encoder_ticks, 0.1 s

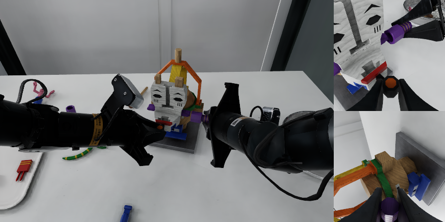R joints 34 93 -38 37 -24 84, 374 -114 127, 83 24 -51, -55 17 -82, 15. L joints -26 99 -46 63 -33 -40, 335 3 130, 44 -76 -49, -87 -49 -2, 17. Camera -2 -21 470, 76 1 -65, 0 -100 -1
2436,3106,1616,2463,1778,3002,15,1747,3176,1521,2760,1668,1595,17

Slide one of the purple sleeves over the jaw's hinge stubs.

2438,3116,1604,2470,1774,2997,0,1747,3176,1521,2760,1668,1595,0
